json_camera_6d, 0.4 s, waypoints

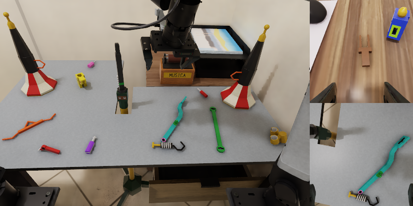R 29 -107 522, -17 52 84, 97 -7 24, 98. L -779 123 416, -11 -4 99, 99 -1 11, 49. Camera 465, 3 -75 -66
{"right": {"position": [0.029, -0.107, 0.522], "rotation": [-0.184, -0.850, 0.493, 0.968, -0.069, 0.242], "gripper": 0.098}, "left": {"position": [-0.779, 0.123, 0.416], "rotation": [-0.010, -0.999, -0.038, 0.994, -0.014, 0.109], "gripper": 0.049}}

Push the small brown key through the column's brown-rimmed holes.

{"right": {"position": [0.029, -0.107, 0.522], "rotation": [-0.184, -0.850, 0.493, 0.968, -0.068, 0.243], "gripper": 0.098}, "left": {"position": [-0.772, 0.135, 0.448], "rotation": [-0.060, -0.998, -0.029, 0.996, -0.062, 0.058], "gripper": 0.050}}
